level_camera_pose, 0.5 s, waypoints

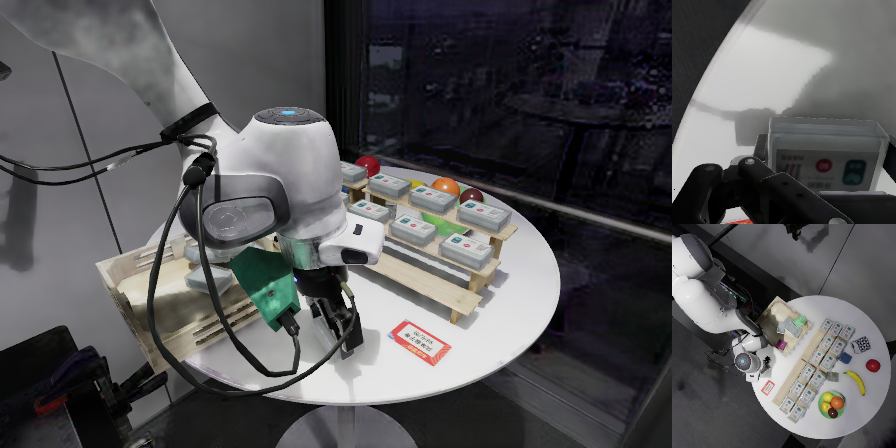R -12 430 419, 10 99 7, -50 -1 86, 76. Camera 453, -1 49 87, 100 1 0
R497608355510599507450499586076

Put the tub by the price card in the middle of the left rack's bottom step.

R482588386510599508439500579037
